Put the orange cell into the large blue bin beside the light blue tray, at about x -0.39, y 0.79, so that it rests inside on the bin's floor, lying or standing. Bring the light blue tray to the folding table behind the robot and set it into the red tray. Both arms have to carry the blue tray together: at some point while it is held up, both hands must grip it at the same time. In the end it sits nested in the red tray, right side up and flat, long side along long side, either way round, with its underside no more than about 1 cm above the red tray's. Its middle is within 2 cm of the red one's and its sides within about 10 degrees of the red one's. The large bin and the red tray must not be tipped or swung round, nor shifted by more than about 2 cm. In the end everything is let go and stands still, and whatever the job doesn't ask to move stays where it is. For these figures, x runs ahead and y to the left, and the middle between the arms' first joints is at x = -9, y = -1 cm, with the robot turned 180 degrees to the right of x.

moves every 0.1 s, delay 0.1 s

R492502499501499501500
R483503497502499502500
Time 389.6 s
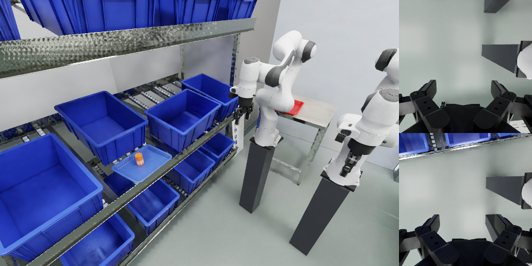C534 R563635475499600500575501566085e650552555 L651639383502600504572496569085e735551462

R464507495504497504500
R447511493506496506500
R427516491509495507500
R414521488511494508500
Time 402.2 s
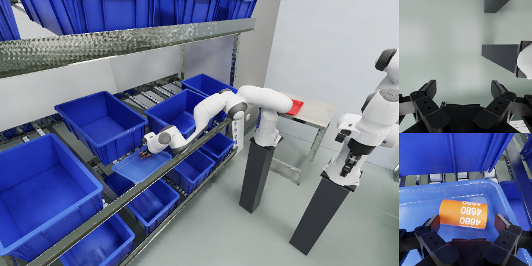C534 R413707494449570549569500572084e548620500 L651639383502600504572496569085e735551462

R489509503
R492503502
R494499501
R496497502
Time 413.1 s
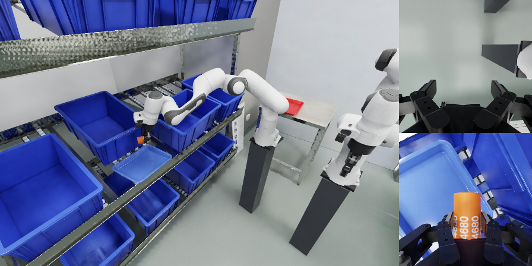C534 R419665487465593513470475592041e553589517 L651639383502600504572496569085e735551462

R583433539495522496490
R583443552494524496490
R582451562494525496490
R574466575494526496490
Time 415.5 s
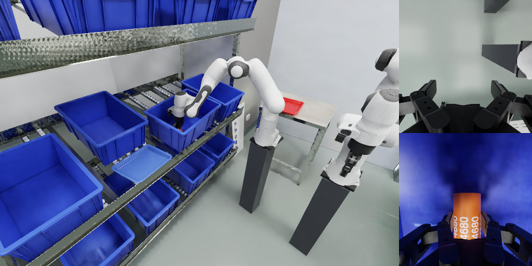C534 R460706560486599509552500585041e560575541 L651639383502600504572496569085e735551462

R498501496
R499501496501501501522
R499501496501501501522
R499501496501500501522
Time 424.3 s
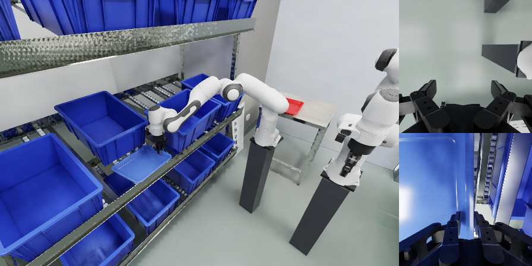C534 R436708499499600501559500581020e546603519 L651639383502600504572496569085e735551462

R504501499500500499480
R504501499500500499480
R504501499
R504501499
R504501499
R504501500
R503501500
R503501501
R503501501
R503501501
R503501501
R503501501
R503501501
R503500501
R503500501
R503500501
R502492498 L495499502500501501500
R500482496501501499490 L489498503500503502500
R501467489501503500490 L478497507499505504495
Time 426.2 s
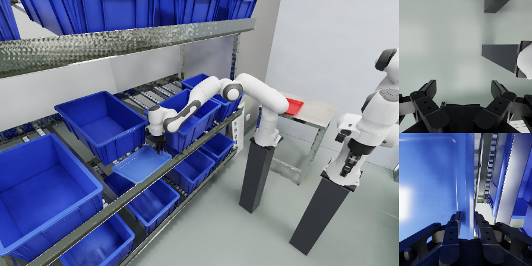C534 R436708499500600500559500580020e546602519 L651639383502600504572496569085e735551462

R500452482500505500490 L468495510499508506495
R506444474500509502490 L454492514498511509493
R512440468500513503490 L445491516498514510500
R515440464498516506490 L437490518498516512495
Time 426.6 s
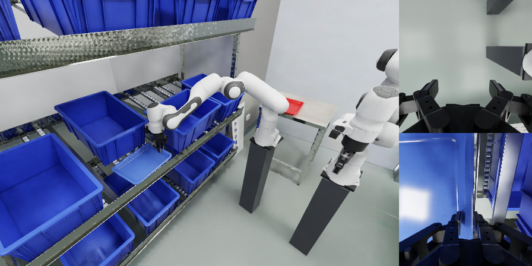C534 R438697493502600500565499576017e548596518 L642637386495600501578503563077e736551460

R518441463495517508482 L432490518499517512500
R513441465490515513483 L429490518499517512495
R509441466486513518484 L428491518499517511500
R501446472482509522485 L427491517499517511495
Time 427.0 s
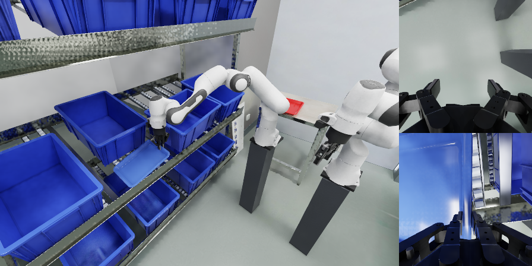C534 R441683482492600494577510564013e555584516 L624633393482598499586516549072e734549456

R495450476480506525487 L426492518499518511500
R490448482479503527487 L426492517499518512495
R486446489479501528487 L426492518499518512500
R489441498483500525488 L426491518499517512495
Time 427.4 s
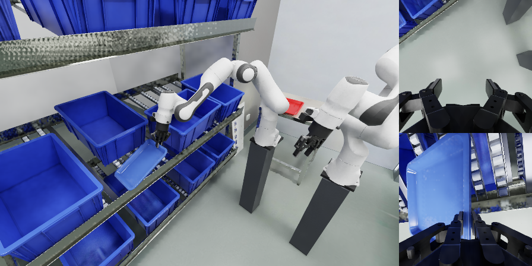C534 R439673473470592475574539555011e561573519 L605630399471596500590528533067e728546450

R492438504487500522489 L426491518499517512500
R509435504489497518490 L426491518499517512495
R523432501490493516490 L426491518499518512500
R545437498493487513490 L425492518498518512495
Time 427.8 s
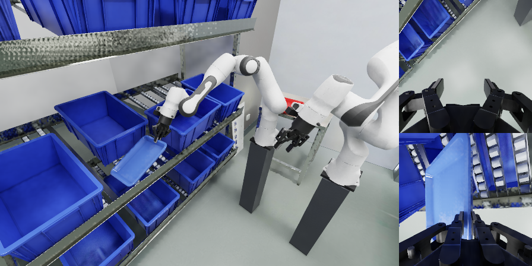C534 R441661471458582460565557550010e568566527 L586627405459591504590539517061e719544444

R562444499496483511490 L425491517498517512500
R573452501498480510490 L424491517498517512495
R578458503500479508490 L424491517498517512500
R580463511498481509490 L424491516498517512495
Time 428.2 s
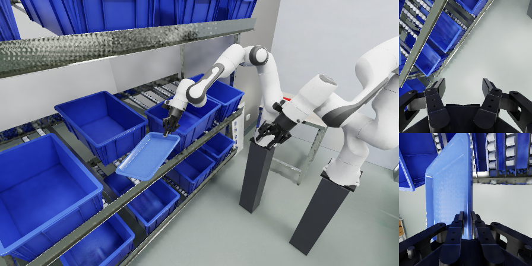C534 R465648465466574443546566559010e585554531 L565624413449585511586551498056e705544439

R578465517496483510490 L424491515498517513500
R576470529493486512490 L426492514498516512495
R575473539491490513490 L428492513497515512500
R567476545490494514490 L435493511497513511495
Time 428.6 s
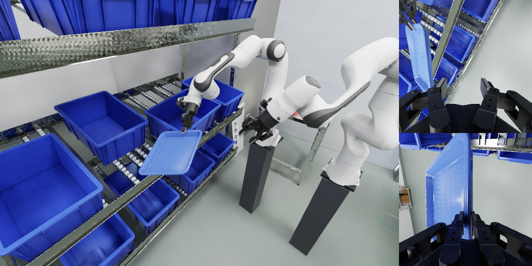C534 R487644466475565428532576557010e603547525 L549621418443580517579559485051e694545437

R561476546489496515490 L441493510498511510500
R545476537490498514490 L452494508499509508494
R532476527491500512490 L461495506499507507500
R514478515494501510490 L472496503499504505500
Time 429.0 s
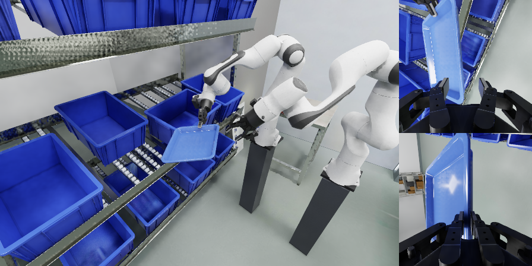C534 R507643478475554420523584550010e620545513 L536620421439576522573564476045e685547435

R501480506497502508490 L481497501500502504500
R493480502498502507490 L486498500500501503500
R490480500499503506490 L489498500500501503500
R489480501499503506490 L490498500500501503500
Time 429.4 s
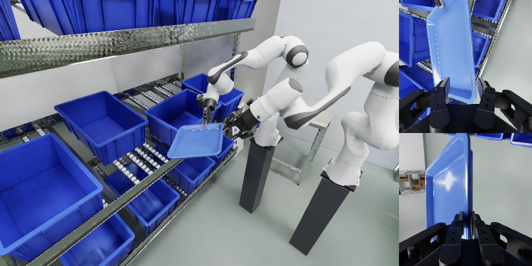C534 R510643479475552419521585548010e625546511 L534619422439576522572565475045e682548435

R489480502499503506490 L490498500
R490482503500503506490 L491499500
R493487502500502504490 L493501500
R495493501 L495501500
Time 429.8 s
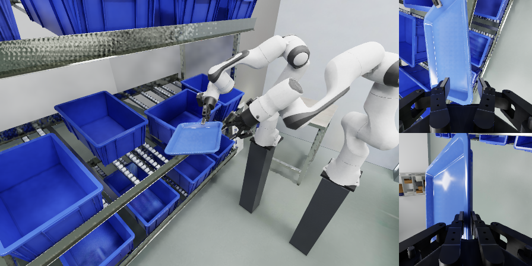C534 R507638479470550419518587547010e626546510 L532619422437574523570567474045e681549434

R498498500 L498501500
hold
R499503500
R499503500 L502498500
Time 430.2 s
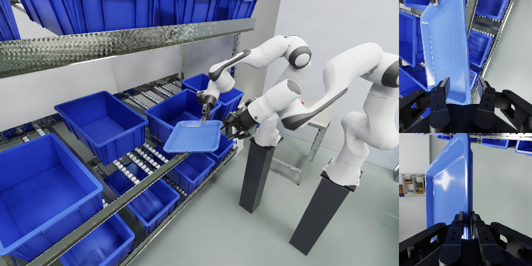C534 R507637480469550419517586547010e627546510 L531619422437574523570567474045e680549434

R499503500 L502499500
R499503500 L502499500
R499503500 L502499500
R499503500 L502499500
R499503500 L502499500
R499503500 L502499500
R499502500 L502499500
R499502500 L502499500
R499502500 L502499500
L502499500
L502499500
hold
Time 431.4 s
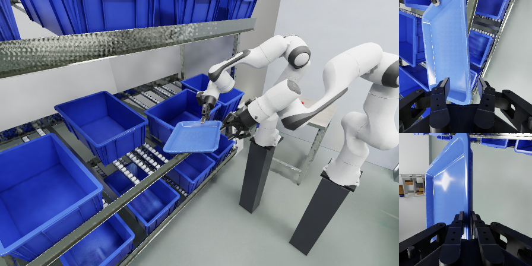C534 R507638480470550419518587547010e627546510 L531619422437574523570567474045e680549434

hold
R499498499
R499498499 L502501500
R499498499 L502501500
L502501500
L502501500
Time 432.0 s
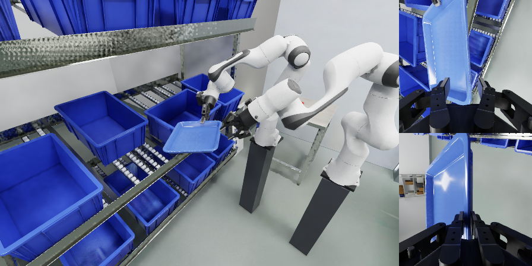C534 R507638479470550419518587547010e627546510 L531619422437574523569567474045e680549434

L502501500
hold
hold
hold
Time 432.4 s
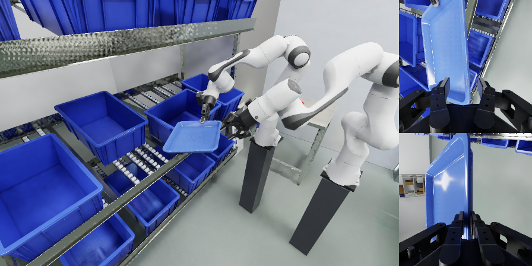C534 R507637479470550419518587547010e627546510 L531619422437574523570567474045e681549434

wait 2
L498505504499497498500
L496509508497495497500
L492517516494490494494
L487522523492485492494
L480527523493486493494
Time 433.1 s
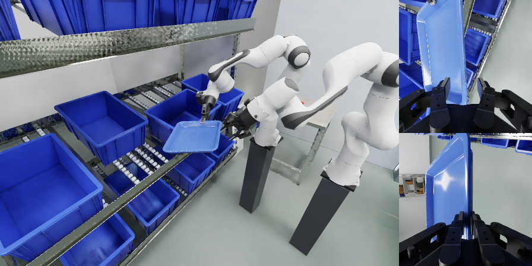C534 R507637479470550419517587547010e627546510 L532623426441580513576561478039e679549436

L475531518494489496500
L472531507496494498500
L471529498497496500500
L474519494497498501500
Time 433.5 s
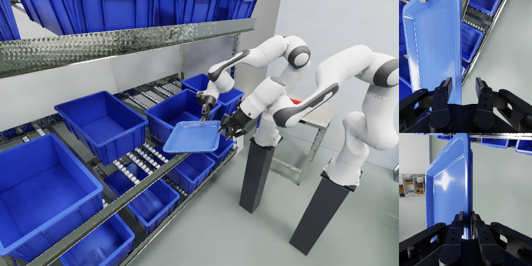C534 R507637479470550419517587547010e627546510 L529630431443582509580557481038e676551437

L478510494497498501500
L482504496498498501500
L484501497
L486501498
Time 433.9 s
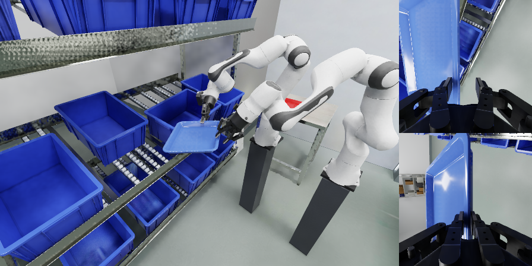C534 R507637479470550419517587547010e627546510 L527632430443582508580557481038e673552437

L486502498
L487503499498499501462
L490503500499499501462
L493502500499500501465
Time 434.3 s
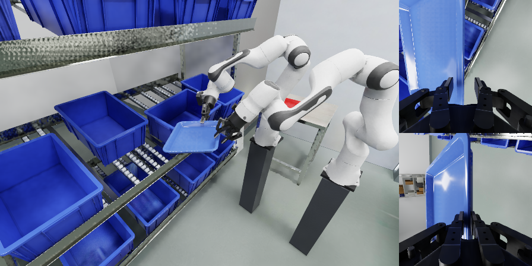C534 R507637479470550419517587547010e627546510 L524632430443582506580557481019e671553437

L497501499500500500481
L501500499500500500488
L502499499500500500488
L502499499500500500488
